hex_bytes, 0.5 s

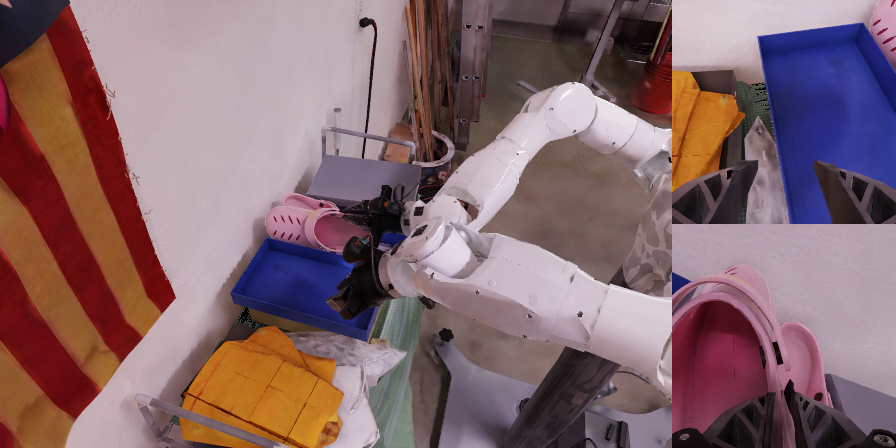R 30 722 768, -83 34 44, 25 -47 84, 9. L 7 651 488, -56 75 35, 53 0 85, 41. Camera 889, 0 70 72, 100 0 0

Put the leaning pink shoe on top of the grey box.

920A666DD82B76E97EFFF800800800800800800865
